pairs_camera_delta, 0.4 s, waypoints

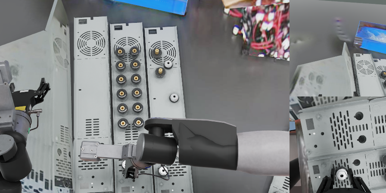R -49 184 1034, -26 29 92, 12 -94 33, 28. L -294 -28 956, -10 -56 82, 99 -13 3, 70. Camera 1097, 0 -33 -94

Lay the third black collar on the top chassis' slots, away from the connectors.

R: position x=-8 y=+9 z=+18 rotation rx=+0.1 ry=+0.1 rz=-0.2 grip=-6 | L: position x=+1 y=-1 z=+0
